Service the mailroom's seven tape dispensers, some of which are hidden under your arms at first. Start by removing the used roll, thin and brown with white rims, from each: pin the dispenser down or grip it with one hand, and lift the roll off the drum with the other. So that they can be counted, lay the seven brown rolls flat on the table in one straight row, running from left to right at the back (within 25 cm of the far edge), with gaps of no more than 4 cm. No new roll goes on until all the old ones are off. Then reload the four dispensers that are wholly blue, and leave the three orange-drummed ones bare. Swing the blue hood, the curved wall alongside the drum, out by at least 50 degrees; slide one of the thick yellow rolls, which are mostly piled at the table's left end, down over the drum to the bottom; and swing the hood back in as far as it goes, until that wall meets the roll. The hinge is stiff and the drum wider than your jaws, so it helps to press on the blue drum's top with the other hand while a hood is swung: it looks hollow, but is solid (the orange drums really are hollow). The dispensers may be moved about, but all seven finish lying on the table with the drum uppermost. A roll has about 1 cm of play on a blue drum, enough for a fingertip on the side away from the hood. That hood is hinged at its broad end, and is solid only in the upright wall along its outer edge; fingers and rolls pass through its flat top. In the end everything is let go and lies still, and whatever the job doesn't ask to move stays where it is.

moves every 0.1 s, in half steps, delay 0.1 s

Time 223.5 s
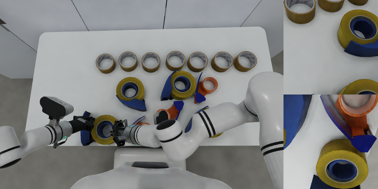C576 R462678255443582506513516402000e558599268 L441683269532590528590481460000e382572222

R470542504520472497500 L446486537478490493500
R474546504520472497500 L424504531475482490500
R478546505520472497500 L426508530471480486500e489546487
R482548507522472497500 L443526513471480486500
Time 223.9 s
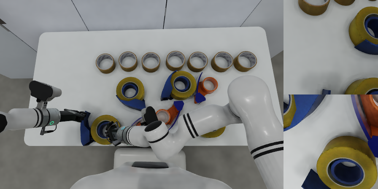C576 R456686255443582505533529410000e550600267 L431682274534593515590472468000e384567229

R482548507522472497500 L454542505473484488500
R482544505516478499500 L472554502475488488500
R482540507510486499500e485530483 L486558505475488488500
R484536507506494498500e489534481 L502554504483492491500
